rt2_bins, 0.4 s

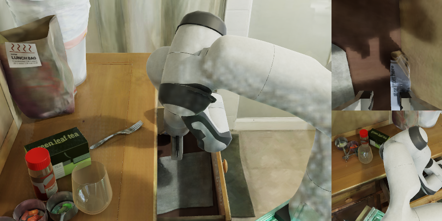R 545 24 -176, 43 -27 -86, 71 -49 51, 29. Camera -307 657 757, 65 -45 -61, -57 -82 0

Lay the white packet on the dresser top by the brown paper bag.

0 140 120 134 125 121 128 147
